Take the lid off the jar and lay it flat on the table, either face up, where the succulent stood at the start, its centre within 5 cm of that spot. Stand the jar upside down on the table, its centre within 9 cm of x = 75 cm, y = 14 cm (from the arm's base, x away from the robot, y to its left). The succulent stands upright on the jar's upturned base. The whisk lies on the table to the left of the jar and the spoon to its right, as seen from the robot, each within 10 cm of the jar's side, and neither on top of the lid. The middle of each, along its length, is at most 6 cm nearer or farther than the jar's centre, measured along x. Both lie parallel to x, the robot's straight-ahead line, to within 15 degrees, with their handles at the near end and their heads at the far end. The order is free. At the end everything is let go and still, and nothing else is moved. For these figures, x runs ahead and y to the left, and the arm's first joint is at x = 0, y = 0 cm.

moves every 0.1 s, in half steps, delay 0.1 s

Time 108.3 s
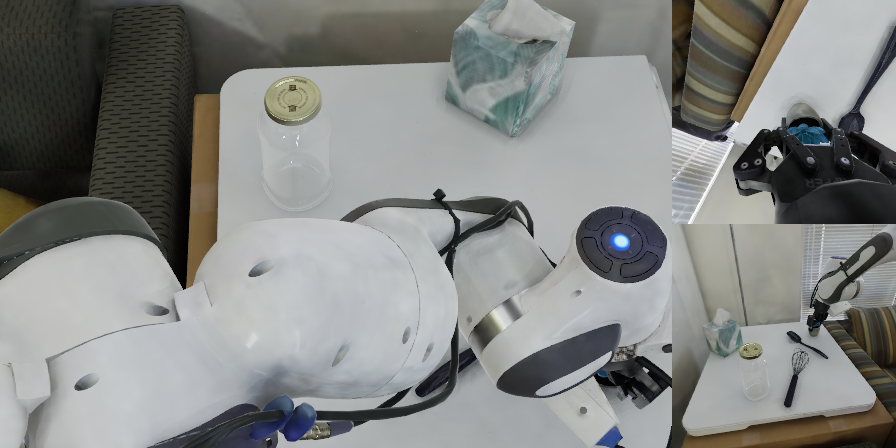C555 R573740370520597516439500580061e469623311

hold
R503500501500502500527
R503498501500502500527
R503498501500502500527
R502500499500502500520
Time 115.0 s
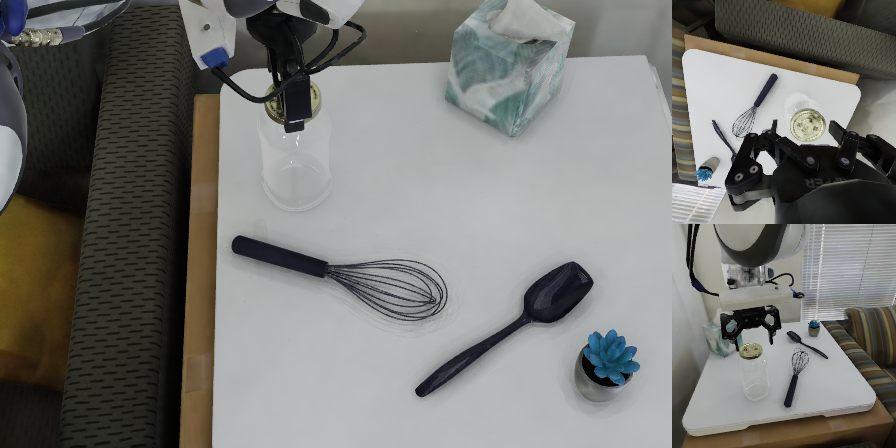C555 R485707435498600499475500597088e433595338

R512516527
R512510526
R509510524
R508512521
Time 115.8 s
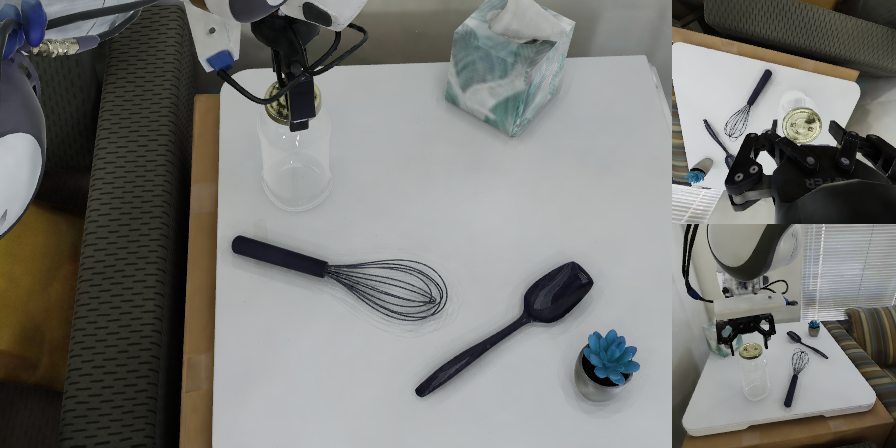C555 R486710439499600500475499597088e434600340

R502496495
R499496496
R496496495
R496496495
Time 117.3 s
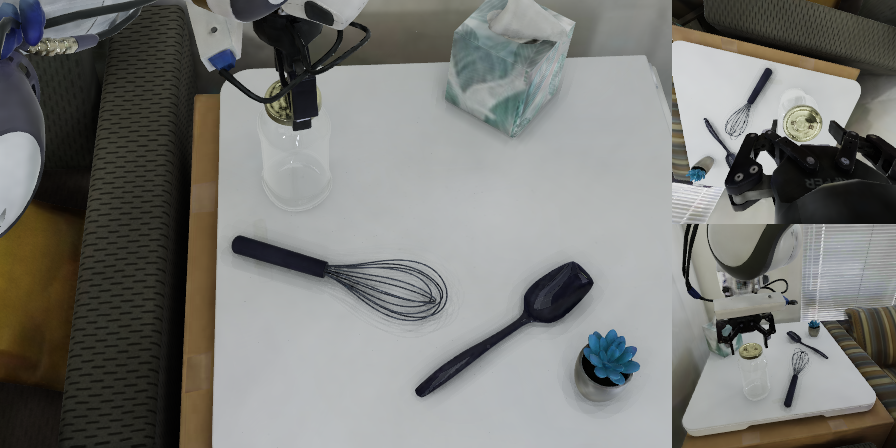C555 R486709439500600500475500597088e434599340

hold
hold
hold
R500500500500500500460
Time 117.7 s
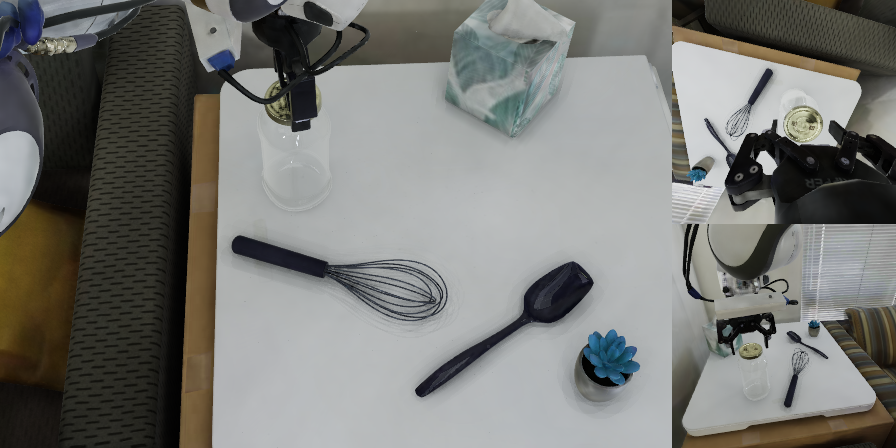C555 R486709439500600500475500597088e433599340

R500500500500500500460
R500500500500500500460
R500500500500500500460
R500500500500500500460
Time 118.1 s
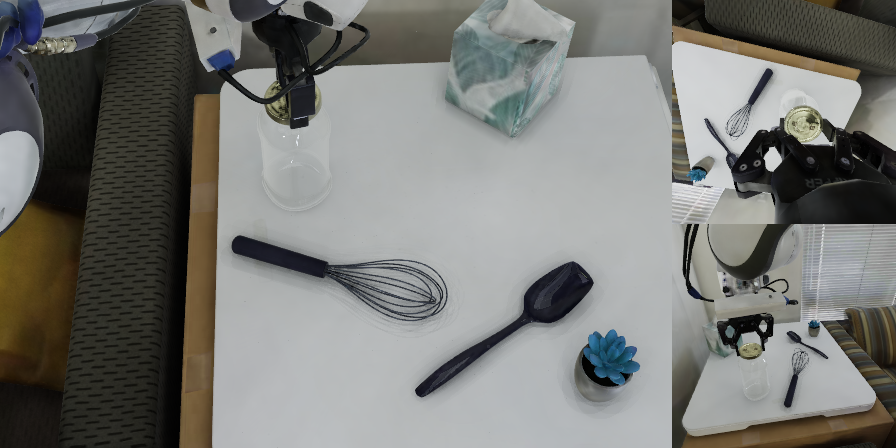C555 R486709439500600500475500597067e433599340

R500500500500500500460
R500500500500500500460
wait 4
R499482498
R500462496500504500490
R499434468500512500490
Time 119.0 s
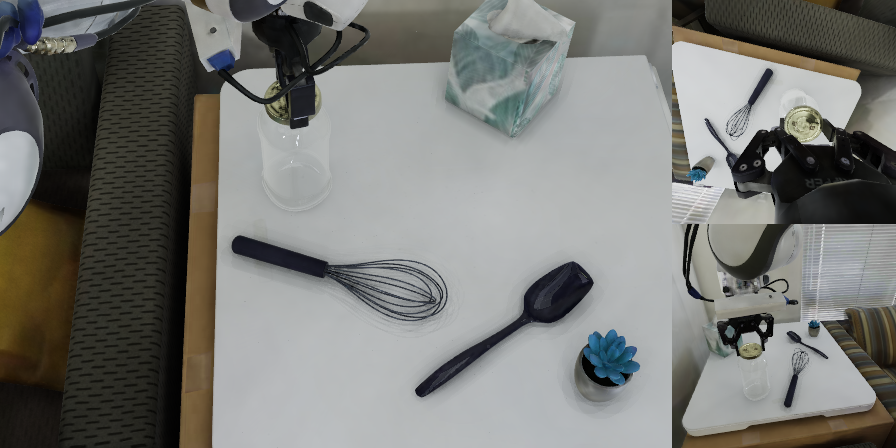C555 R486709439500600500475500597067e433597339

R496408442500522500490
R492400396500534500490
R486402362501542502490
R480424335501548504490
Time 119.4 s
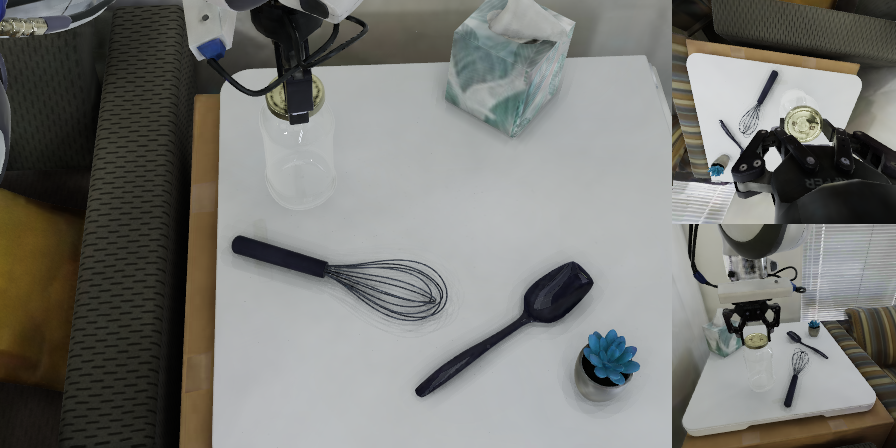C555 R487698429501600499488501599067e430588333

R478444323503552503490
R476470317504554500490
R474486318504556500490
R472504331506554500490
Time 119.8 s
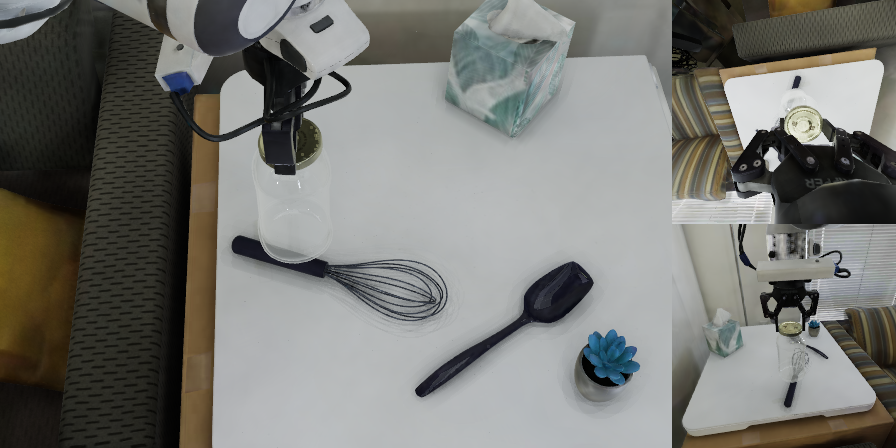C555 R487694407500600498511502599067e425575321

R473512344506550500490
R478522370506544498490
R483528391506538498490
R488530426508530497490
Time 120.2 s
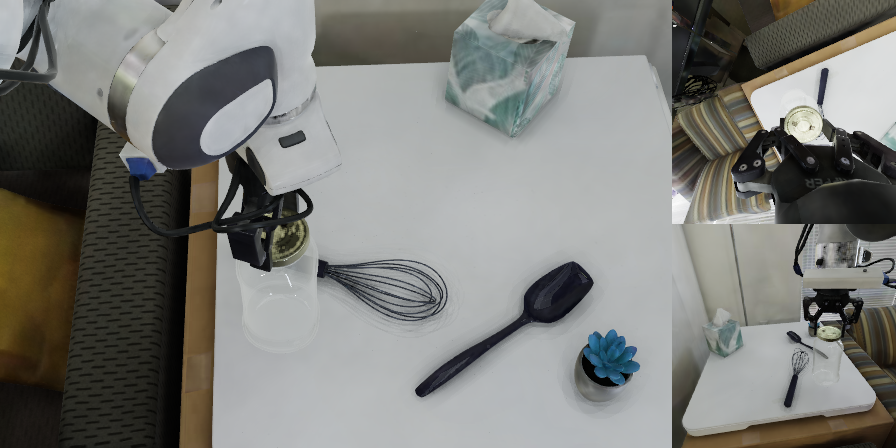C555 R484699379499600497537503593067e420566310

R495532451508522497490
R499526479508516497490
R504522499508512497490
R509514514508508497490
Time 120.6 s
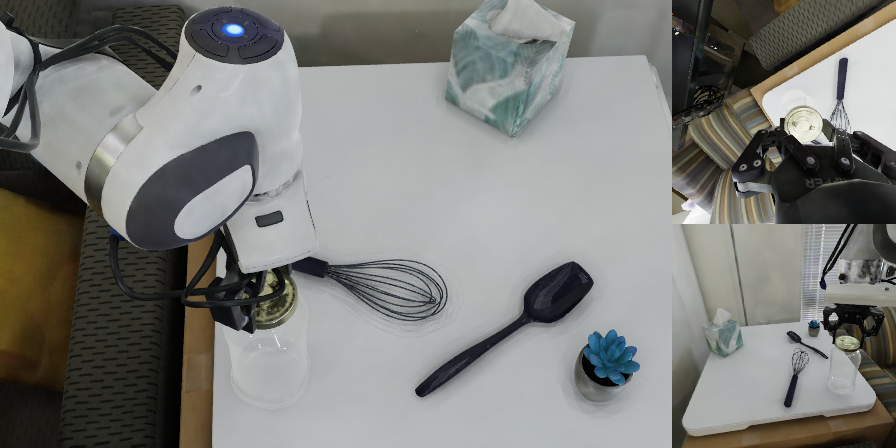C555 R481706370499600497545503589067e420565307

R512510521506504498490
R515508524506502498490
R518508525
R518506525506502498490
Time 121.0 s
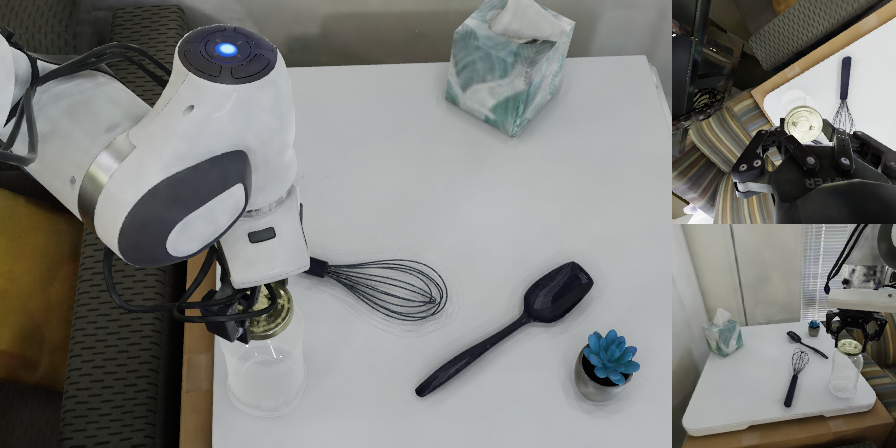C555 R481708370499600498546502589067e420565308

R518502525
R518500525
R518498525
R518496525
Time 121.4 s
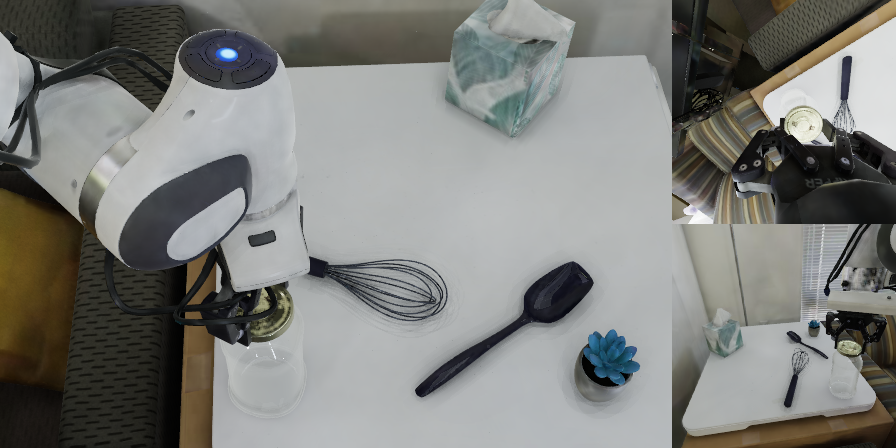C555 R481708370499600499547502589067e420565308

R515498524
R511498519
R507500514
R503502508
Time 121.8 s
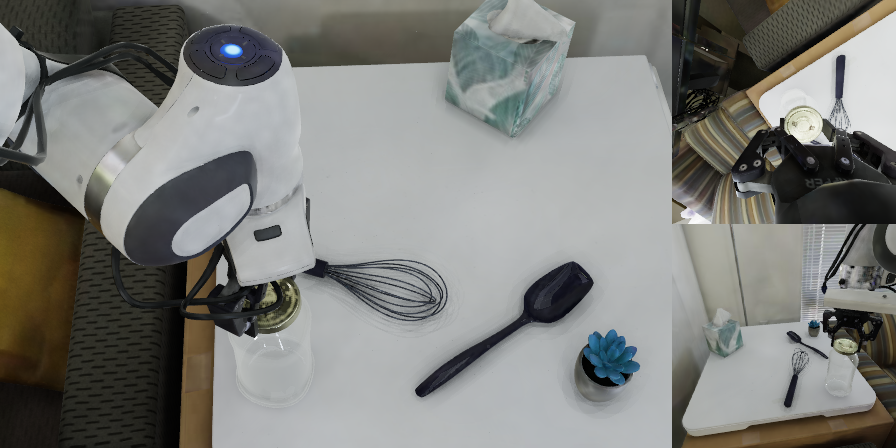C555 R483708372500600500547500588067e421566309

hold
hold
hold
hold
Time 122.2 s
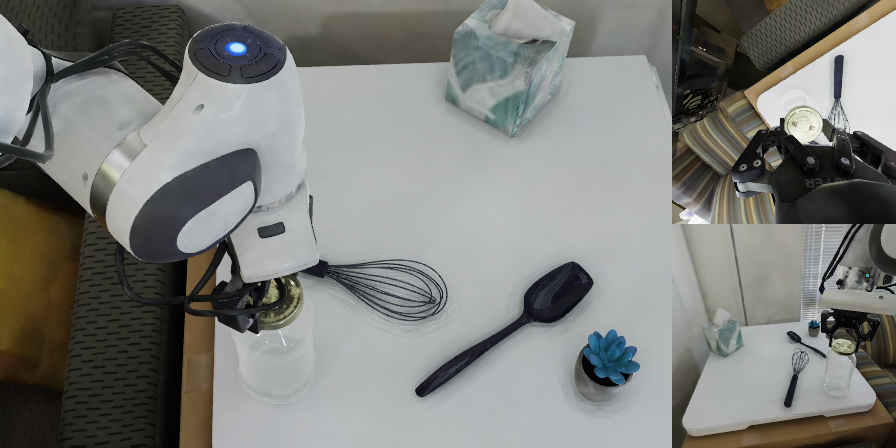C555 R483709373500600500547500588067e422566309

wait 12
R497500499
R497506497
R497510497
R497512497
R497514497
R497516499
R497522497500484500490
R497526497500466500490
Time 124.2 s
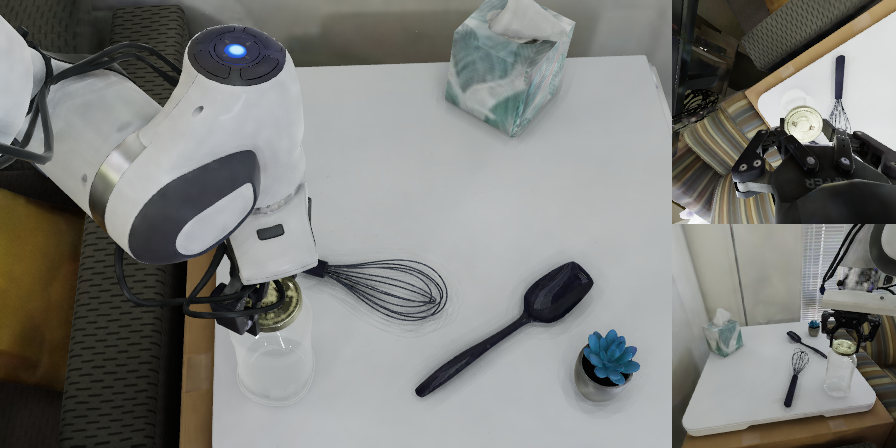C555 R483709373500600500545500589067e422566309

R497530497500454500490
R496532495500448500490
R496536495499444498490
R495538493499442498490
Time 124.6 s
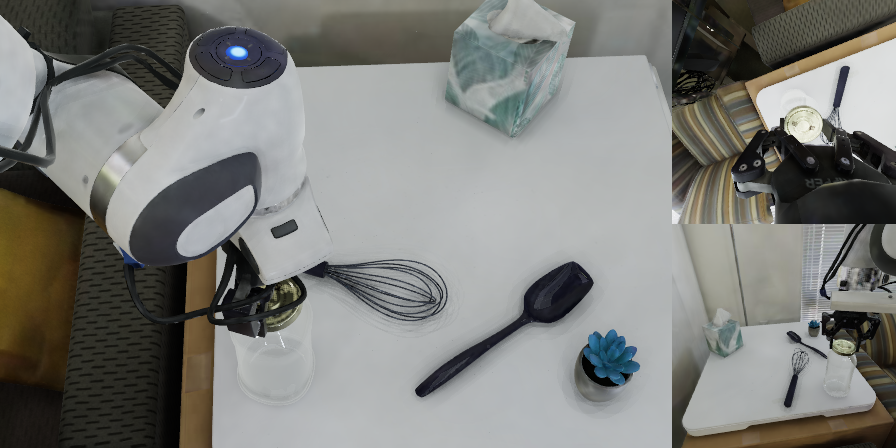C555 R483709373499600501523499597067e422566309

R495542493497442499490
R493544492497440499490
R493546492497440499490
R493546492497440499490
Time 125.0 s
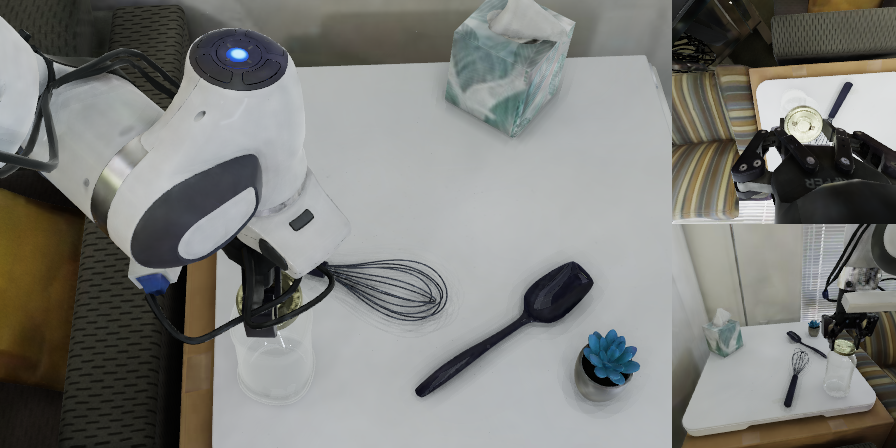C555 R483709373499600501494499600067e423566308

R493548492497440499490
R492548490497440499490
R492548490497442499490
R491548493497442499490
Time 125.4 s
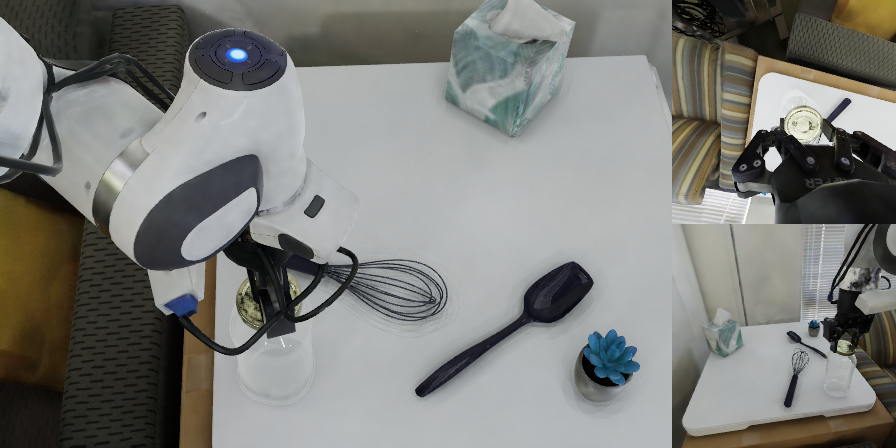C555 R483709372500600501465499594067e424566307

R491548493498440501490
R491548493498440501490
R491548493498440501490
R491550493498440501490
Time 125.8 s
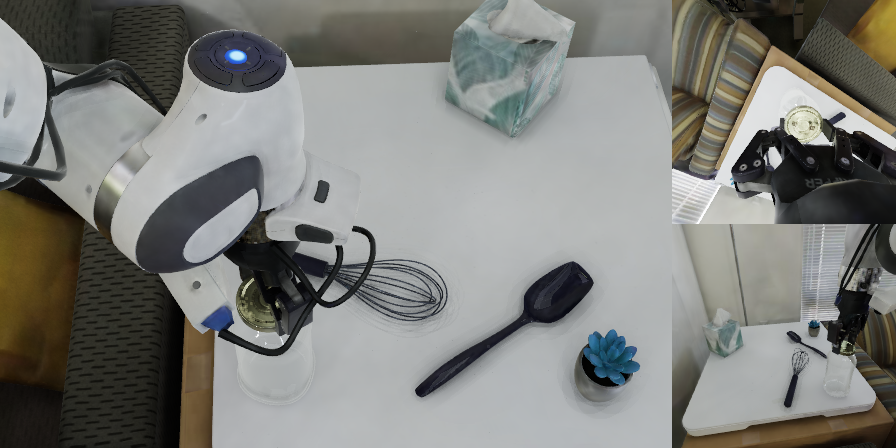C555 R483709372500600501440499580067e425566306

R491552493498440501490
R491552493498440501490
R491554493496442501490
R491556493496442501490
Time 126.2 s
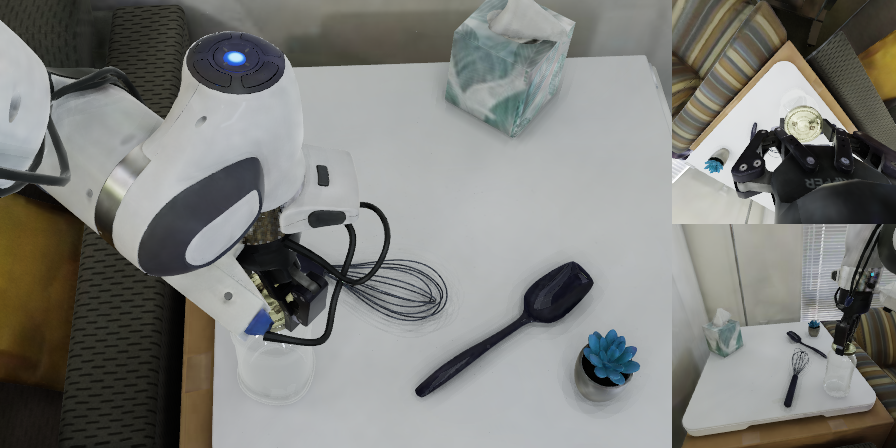C555 R483709372501600501419500559067e425566305

R491558493496442501490
R489558493496440501490
R490558495497440503490
R489558493497440503490
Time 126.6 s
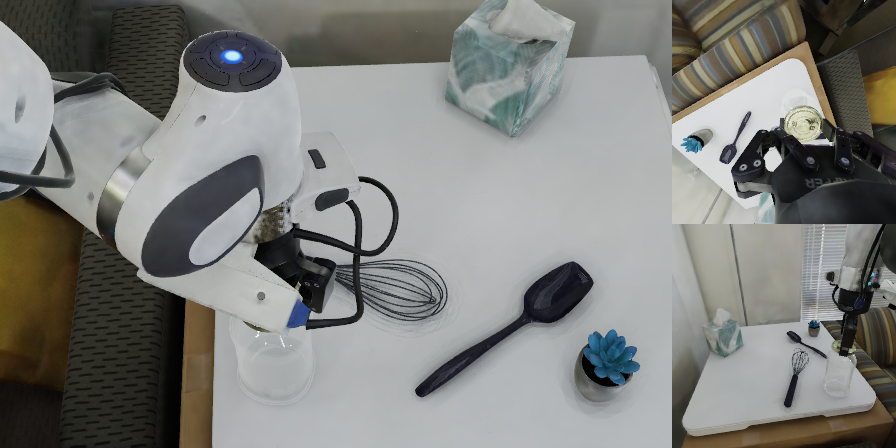C555 R483709372502600501406501534067e426566304

R489562493497440503490
R489564493497440503490
R488566491497440503490
R488570491496440506490
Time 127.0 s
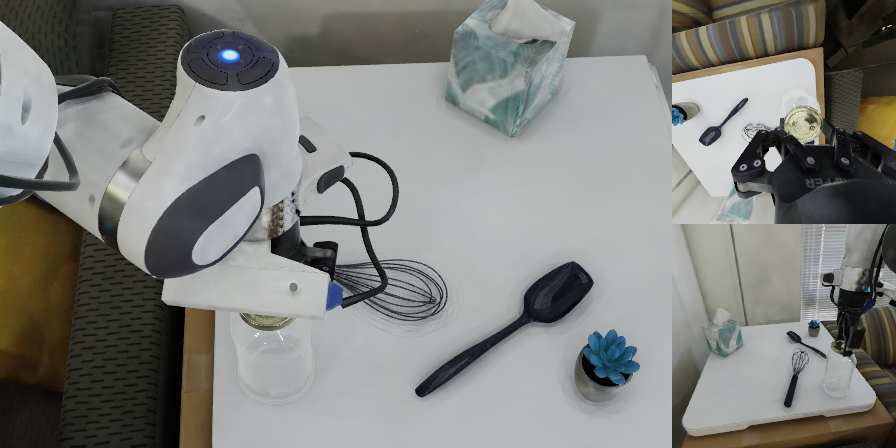C555 R483709373502600501400502505067e427566304

R488570491496456506490
R488568490496472506490
R488566490496486506490
R488566490496492508490
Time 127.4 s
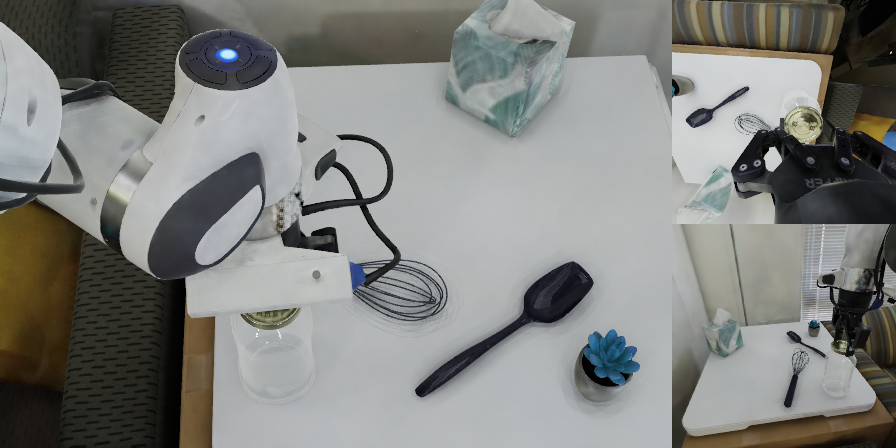C555 R483709373503600501401503489067e428566303

R500500500500500500490
hold
hold
hold
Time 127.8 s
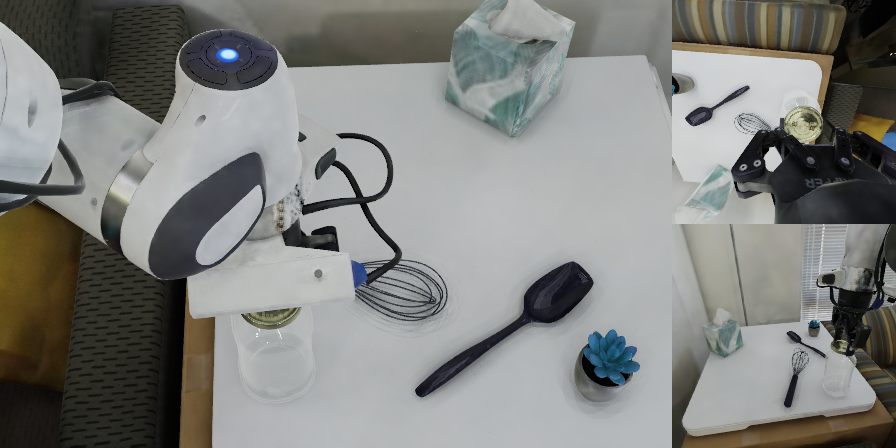C555 R484708373503600502401503489067e428566303

hold
hold
hold
hold
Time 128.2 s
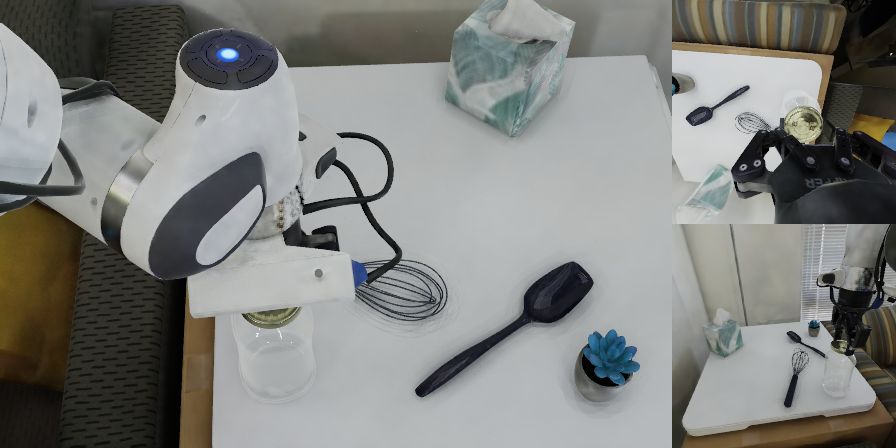C555 R483708373503600502401503488067e428566303

hold
hold
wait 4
R500484500
R500466500
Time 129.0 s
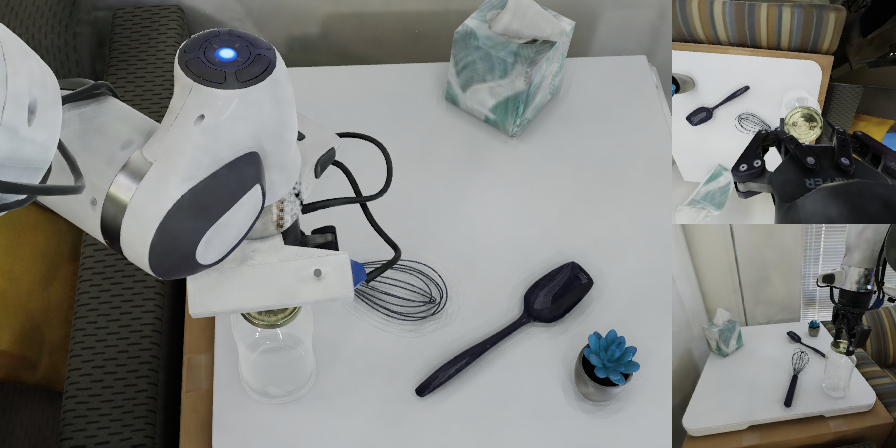C555 R483708373503600502401503489067e427566302

R500450500
R500436500
R501446502
R499460503
